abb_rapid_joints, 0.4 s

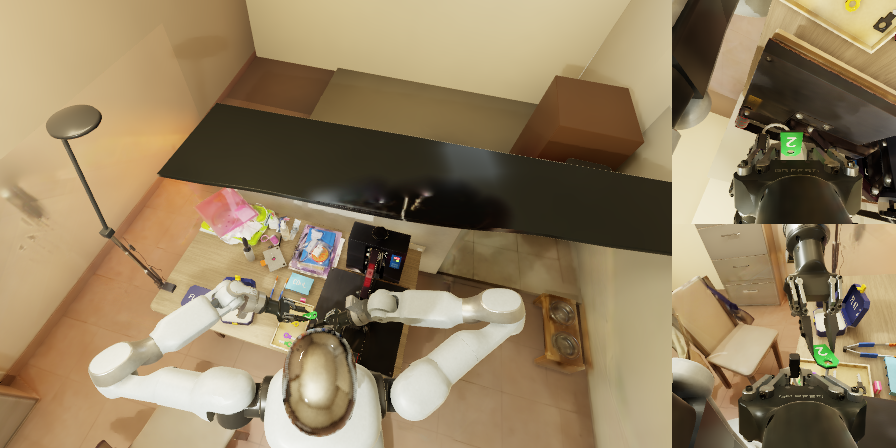R joints 34 36 -95 131 78 -17 -13, 258 39 251, -3 78 -62, 98 -9 -16, 14. L joints 8 -10 51 -120 119 -18 -45, 303 67 255, -6 -83 -55, 97 7 -22, 29. Camera -101 -20 1455, 56 -2 -83, -2 -100 1
T_ROB_R: MoveAbsJ [34.5,35.8,-95.0,131.1,77.9,-16.9,-12.8], vmax, fine, tool0;
T_ROB_R: g_MoveTo 13.7;
T_ROB_L: MoveAbsJ [7.6,-9.6,51.4,-120.2,119.1,-18.2,-45.4], vmax, fine, tool0;
T_ROB_L: g_MoveTo 29.1;

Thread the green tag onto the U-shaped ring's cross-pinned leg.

T_ROB_R: MoveAbsJ [34.5,35.8,-95.0,131.1,77.8,-16.9,-12.7], vmax, fine, tool0;
T_ROB_R: g_MoveTo 0.4;
T_ROB_L: MoveAbsJ [9.0,-10.5,52.5,-119.7,120.2,-16.8,-43.8], vmax, fine, tool0;
T_ROB_L: g_MoveTo 18.3;
